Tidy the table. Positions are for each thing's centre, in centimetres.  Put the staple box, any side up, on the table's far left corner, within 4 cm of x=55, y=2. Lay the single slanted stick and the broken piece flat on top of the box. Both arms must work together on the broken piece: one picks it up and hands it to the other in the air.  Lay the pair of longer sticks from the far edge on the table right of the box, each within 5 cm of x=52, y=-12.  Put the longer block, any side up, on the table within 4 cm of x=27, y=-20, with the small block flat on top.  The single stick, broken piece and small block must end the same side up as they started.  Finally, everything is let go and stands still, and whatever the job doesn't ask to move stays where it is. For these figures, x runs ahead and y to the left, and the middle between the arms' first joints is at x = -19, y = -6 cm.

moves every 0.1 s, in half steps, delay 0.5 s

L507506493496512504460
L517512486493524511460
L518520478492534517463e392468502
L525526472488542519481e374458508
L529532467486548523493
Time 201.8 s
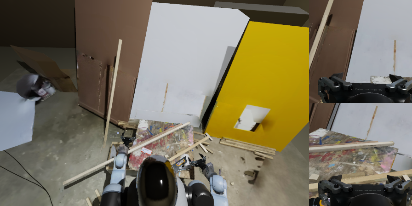C548 R581772347477557579596499529103e575734200 L441768402510524597599502489104e431766239

L531530469486550523500
L529528471486550523500
L529528471488550521500
L529528471488550521500
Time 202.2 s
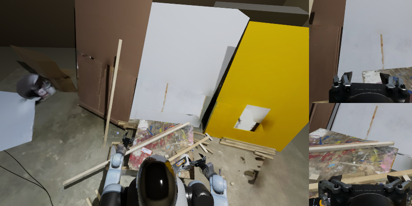C548 R581772347477557579596499529103e575734200 L445771398526530592595509470062e418762240

L527532471486550523500
L528528473486550523500
L528528473486550523500
L528528473488550523500
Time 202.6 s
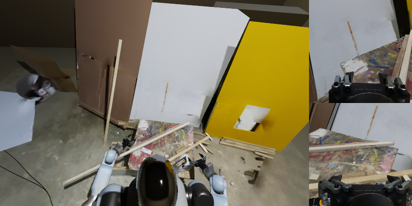C548 R581772347477557579596499529103e575734200 L452777391551545573575518437058e396752248

L530526475488550521500
L530526475488550521500
L530526475488550521500
L534530473486550521500
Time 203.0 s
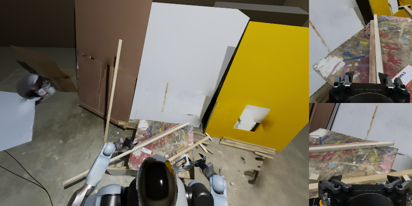C548 R581772347477557579596499529103e575734200 L459783384565560546544520412058e384743262

L536534473486550521500e522472606
L538536474490546519500e523468598
L532542475490540519500
L530540479493526513500
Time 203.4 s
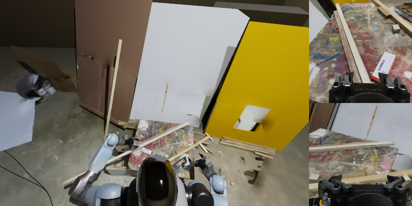C548 R581772347477557579596499529103e575734200 L464789377566572519511516402058e382738279

L525534488497514506500e511484535
L509520493498506502500e496480520
L498508500
L496502502
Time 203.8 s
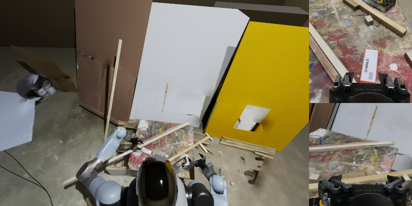C548 R581772347477557579596499529103e575734200 L471795371557582490474506404058e387734299

hold
hold
hold
L508512495
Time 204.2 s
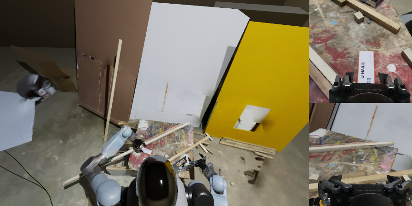C548 R581772347477557579596499529103e575734200 L476802368550584479461500408058e391732307

L517524490
L519528488e499488510
L517526488e495482514
L504520496
L506516495
L508512497
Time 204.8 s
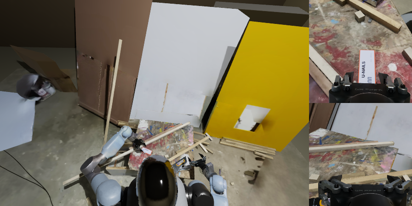C548 R581772347477557579596499529103e575734200 L477803368550584480462501408058e390732307

L508512495e497484512
L504508496e495482511
L496504500
hold
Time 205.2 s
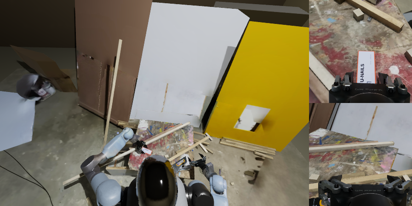C548 R581772347477557579596499529103e575734200 L479808366550584480462500408058e390730308

hold
hold
hold
L502500500500500502460
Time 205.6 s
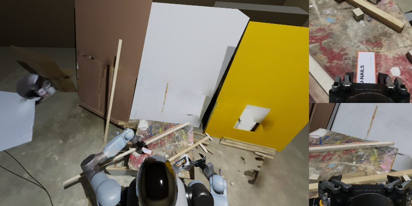C548 R581772347477557579596499529103e575734200 L481809365550584479462500408058e390729310

L500500500500500502460
L502498498500500500460
L502500498500500500460
L502498500500500500460
L500498500500500500460
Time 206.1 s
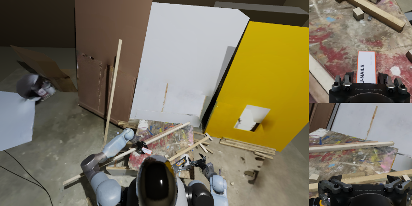C548 R581772347477557579596499529103e575734200 L480809366549584480462500408053e390729310

hold
hold
hold
hold
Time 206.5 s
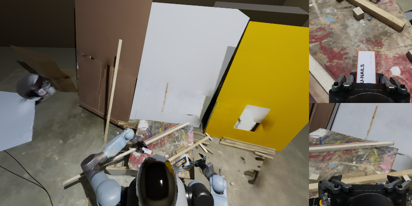C548 R581772347477557579596499529103e575734200 L481809366549585480462500408042e390729310

L498480502
L498460502
L499438534502488500490
L499428558502478500490e490462519
L497448595502466500490e501468528
L491480619502458500490
L490498628500454500490
L490498629500454500490
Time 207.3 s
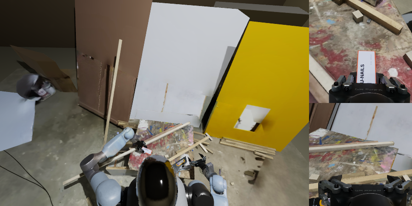C548 R581772347477557579596499529103e575734200 L480805366549585480463499407042e389727310

L492496631502454500490
L492498629502452500490
L492498629500452500490
L492496629500452498490
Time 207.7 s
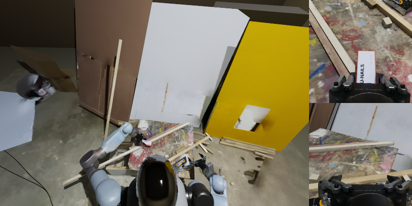C548 R581772347477557579596499529103e575734200 L480797385553585493487500401042e391723315

L492496629502452498490
L488500628500454500490
L492518603500462500490
L494534583500468498490
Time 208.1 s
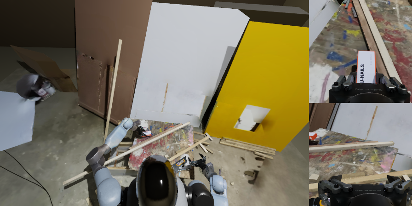C548 R581772347477557579596499529103e575734200 L479797410551585511521500402042e399725322

L492548545498480498490
L494544525500490500490
L495534511
L498530504
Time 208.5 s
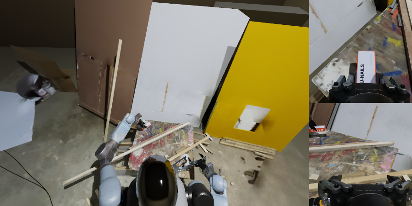C548 R581772347477557579596499529103e575734200 L478797435545585527551501414042e412726330

L498522502e507494505
L496516502
L494508503
L494502503
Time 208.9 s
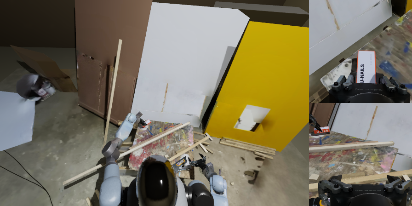C548 R581772347477557579596499529103e575734200 L477805444542585533561501421042e421727333

hold
hold
hold
hold
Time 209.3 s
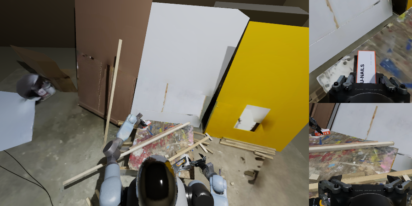C548 R581772347477557579596499529103e575734200 L477809444542585533561500421042e422727334

L500498502500500500514
L500498502500500500512
L500500502500500500510
L500502498
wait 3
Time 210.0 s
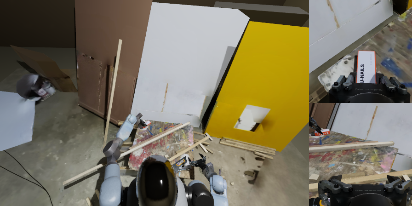C548 R581772347477557579596499529103e575734200 L476809445542585533561500421046e422727334

L498476496
L495450492
L494446482502504500500
L499456472502506500500
L499468466500506500500
L501472464500506498500
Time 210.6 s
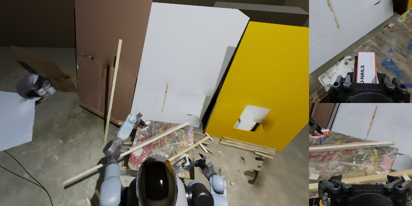C548 R581772347477557579596499529103e575734200 L476809444542585533561500421052e422727334

L497476446502508500500
L495482428500512500500
L485494401501518506500
L493496384500518502500
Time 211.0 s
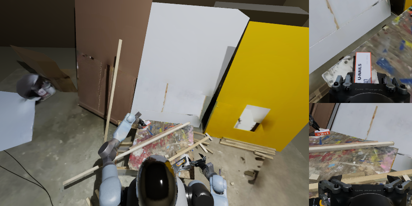C548 R581772347477557579596499529103e575734200 L475801441542585532560501420052e415726331

L494502372500520502500
L496502370500520502500
L498500372500520502500
L496500372500520500500
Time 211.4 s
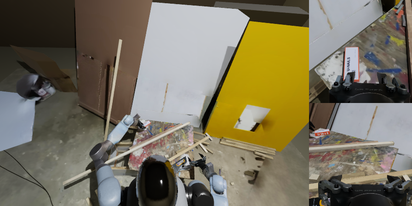C548 R581772347477557579596499529103e575734200 L474796428545585529555500416052e401721325

L498500372500520500500e444466437
L494500372500520502500e446458439
L494498372500520502500
L494498374500520500500
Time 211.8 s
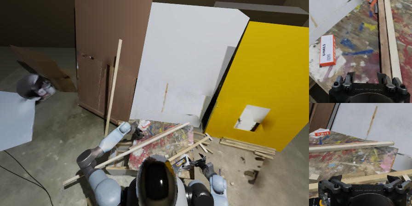C548 R581772347477557579596499529103e575734200 L471796407546585524545500411052e387718314

L494502372500520500500
L494500372500520500500
L496502372498518500500
L496504374498518502500
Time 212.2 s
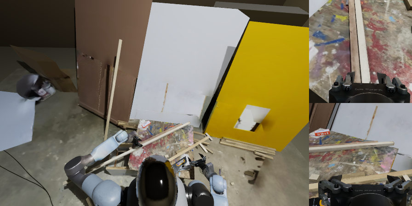C548 R581772347477557579596499529103e575734200 L469796379549586517532500405052e374711300

L506514391500516500500
L513524406500514500500
L516532440498508500500
L519532472
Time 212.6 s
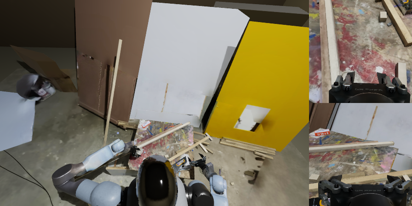C548 R581772347477557579596499529103e575734200 L467796357550586511520501402052e367706288

L511520493
L504508498
hold
hold
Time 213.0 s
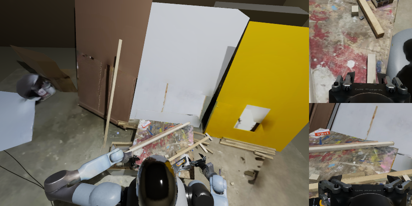C548 R581772347477557579596499529103e575734200 L468800334550586505509500400052e364701279

L506512503
L513524505
L512526501
L510522501500502500500
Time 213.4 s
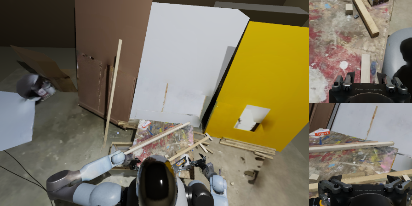C548 R581772347477557579596499529103e575734200 L470803332550586504508500400052e365703279

L508518501
L508514499
L506512499
L506510501
L502506502
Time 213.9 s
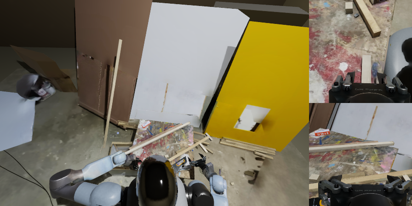C548 R581772347477557579596499529103e575734200 L472806332550586504508500400052e366706281

hold
hold
hold
L500502500500500500460
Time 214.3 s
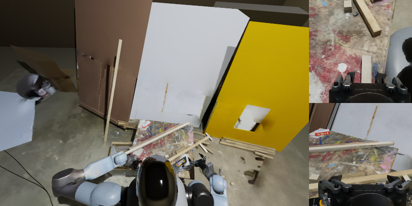C548 R581772347477557579596499529103e575734200 L474809332550586504508500400052e367708283

L500500500500500500460
L500500500500500500460
L502500500500500500476
L502500500500500500478
L500500500500500500478
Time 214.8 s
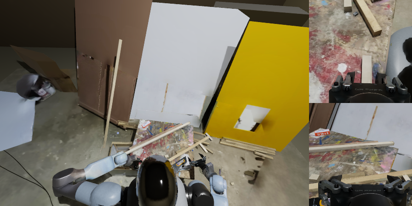C548 R581772347477557579596499529103e575734200 L474810333550586504508500400047e367708283

L500500500500500500478
hold
hold
hold
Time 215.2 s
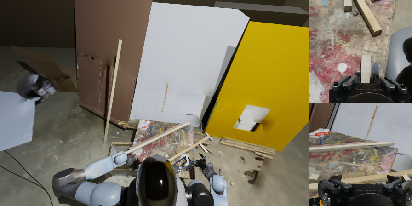C548 R581772347477557579596499529103e575734200 L474810333550586504508500400022e367708283

hold
L500478500
L502456502
L531436529502498500490
L555430551502496500490
L585450572504496498490
L597478587504494498490
L603494593502494498490
L589500596502494504490e580452651
L587502596502494504490e589460632
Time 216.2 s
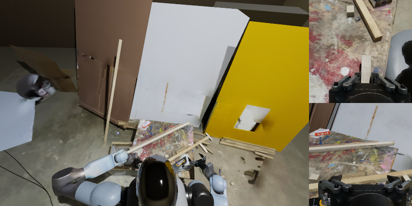C548 R581772347477557579596499529103e575734200 L477802335549587504509499400022e368707287

L589502596502494504490
L591502596502494502490
L593500596502494502490
L582512587502492502490e597488567
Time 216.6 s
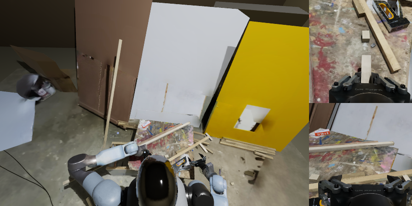C548 R581772347477557579596499529103e575734200 L495797348551586506513499401022e377710306

L574522579502492500490
L541538552
L521546530e546498522
L505544512e532486517
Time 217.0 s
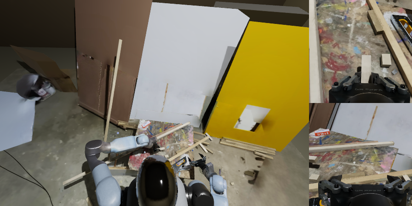C548 R581772347477557579596499529103e575734200 L517798368550586508518499402022e398706330

L499534510
L497522508
L500516504e515484511
L502508500e513480511
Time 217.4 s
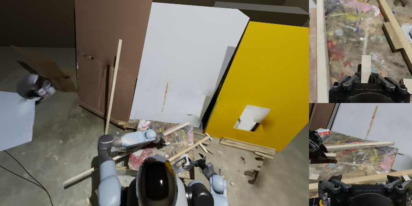C548 R581772347477557579596499529103e575734200 L530802380550586511521500402022e413706339

L496502504
L498500504
hold
hold
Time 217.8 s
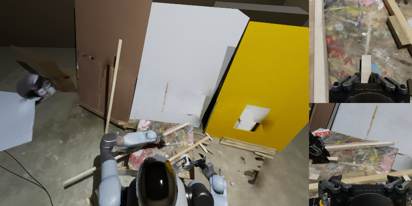C548 R581772347477557579596499529103e575734200 L530809381550586511522500402022e417705341

hold
hold
hold
L500498500500500500515
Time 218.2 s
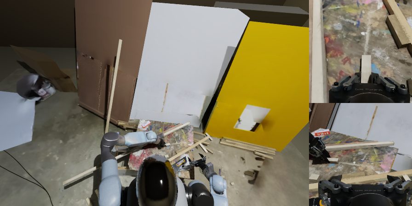C548 R581772347477557579596499529103e575734200 L530810381550586511521500402022e418703343

L500498500500500500515
L500498498500500500514
L500498498500500500505e507484505
Le507484505
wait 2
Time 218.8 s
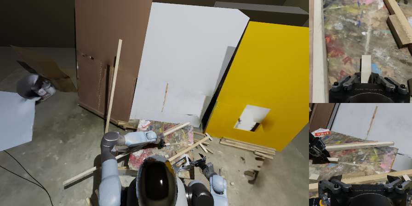C548 R581772347477557579596499529103e575734200 L530810382550586511522500402027e419703343

hold
hold
R500500500500500500460 L498476500
R500500500500500500460 L494452501
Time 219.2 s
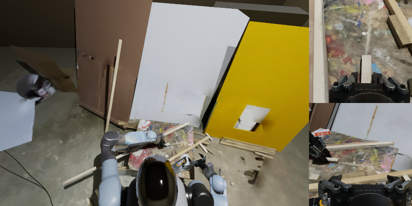C548 R581772347477557579596499529103e575734200 L530809382549586511522500402036e419701343

R500500500500500500460e531472491 L466428505
R500500500500500500466e541464488 L444418505500498500500e451416491
R486512499496488496478 L411436510e436416478
R472514505495478494488 L391460512502498502500
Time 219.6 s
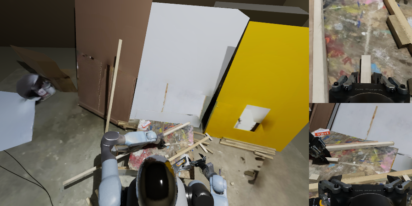C548 R581772347477557579596499529103e575734200 L530809382549586511522500402036e419701343

R461518510495464490500 L375480514
R451524513493456489500e625462553 L382478509500496500500
R447528515491454487500e637458572 L381476511
R441532512491450487500 L381478511500496500500e437458446
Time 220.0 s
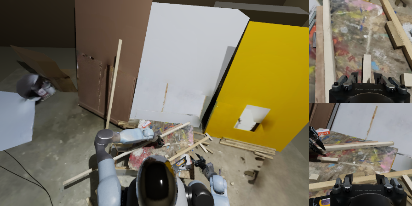C548 R581773347476558578595498531049e581730199 L522796382550586511522499403036e410690341

R441530512491450487500 L381478513500494500500e442462443
R443530513491450487500 L379476513
R441530514491450487500 L379476513500494502500
R443532515491450487500 L379476517502494502500
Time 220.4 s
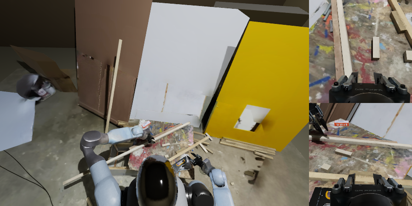C548 R574776348463562569586494551042e596727205 L502791384549586512524500403036e397681334

R445530513493452487500e579436657 L389478516
R449530513493454487500e559438657 L395482516500494500500
R455530510491458489500 L421486513e472506460
R459526512493462489500 L439490510e479510468
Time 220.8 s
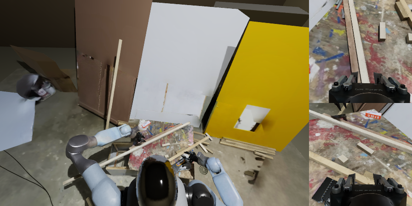C548 R560783350447572545557491582042e621720229 L475786386549586513527500404036e383674321

R457528516493462491500 L472492507
R449528515493462491500 L490496505
R449536515493466491500
R445544509493466493500
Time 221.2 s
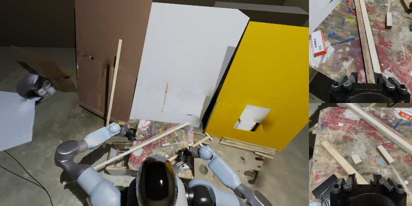C548 R548789352443580520524492597042e634714258 L454782388548586515529500404036e376672311

R460544504496480496500
R476538500498494500500e491502529
R494524497e505488510
R502512496
